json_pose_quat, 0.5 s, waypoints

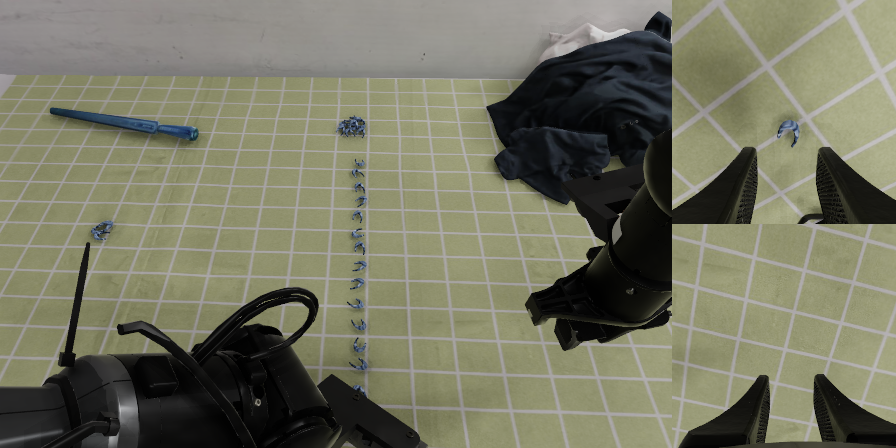R 284 -203 88, 12 2 -99, 20 -98 0, 28. L 138 61 33, -1 3 -100, -63 -78 -2, 31. Camera 11 18 525, 68 0 -73, 0 -100 -1
{"right": {"position": [0.284, -0.203, 0.088], "rotation": [0.004, -0.993, -0.102, -0.063], "gripper": 0.028}, "left": {"position": [0.138, 0.061, 0.033], "rotation": [0.011, -0.942, 0.334, 0.007], "gripper": 0.031}}

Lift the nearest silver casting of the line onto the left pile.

{"right": {"rotation": [0.004, -0.993, -0.102, -0.062]}, "left": {"position": [0.142, 0.058, 0.018], "rotation": [0.005, -0.931, 0.364, 0.009], "gripper": 0.030}}
